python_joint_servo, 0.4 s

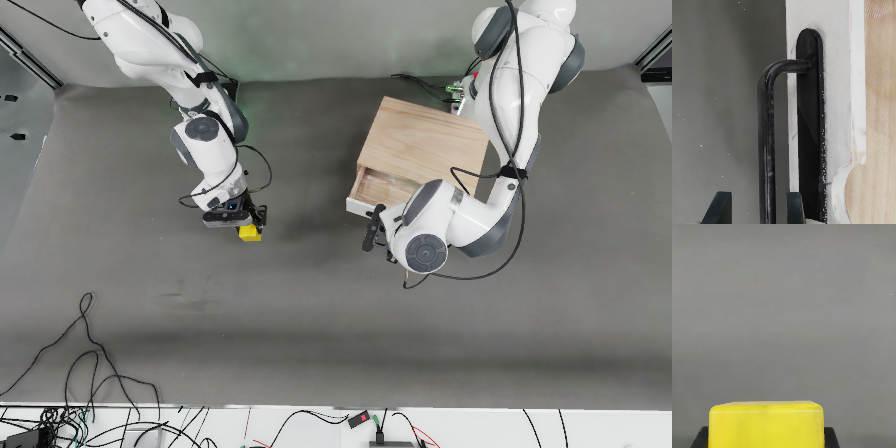R joints 30 5 -4 -134 -18 156 44, 518 -259 169, 31 1 -95, 1 -100 -1, 52. L joints -20 43 -14 -66 -2 89 78, 542 162 184, -41 0 -91, -86 33 38, 27. Camera 823 27 1040, -34 -4 -94, 0 100 -4
right.servo_j([0.524, 0.091, -0.062, -2.345, -0.311, 2.723, 0.771])
right.gripper.move(0.052)
left.servo_j([-0.348, 0.757, -0.251, -1.154, -0.038, 1.554, 1.367])
left.gripper.move(0.027)

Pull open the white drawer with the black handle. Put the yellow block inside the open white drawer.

right.servo_j([0.516, 0.091, -0.058, -2.345, -0.309, 2.723, 0.760])
right.gripper.move(0.012)
left.servo_j([-0.350, 0.763, -0.245, -1.046, -0.023, 1.508, 1.373])
left.gripper.move(0.069)
